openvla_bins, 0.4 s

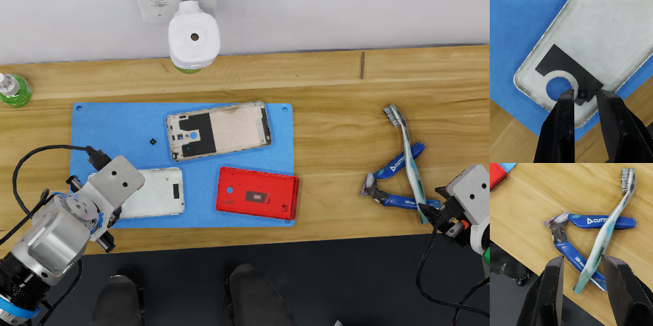R 258 51 795, -47 -35 81, 76 -62 18, 29. L -194 64 834, 10 -4 99, 70 71 -4, 17. Camera 864, 6 -17 -98

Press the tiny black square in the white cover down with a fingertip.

128 128 128 128 128 128 95 125 126 129 128 128 128 53
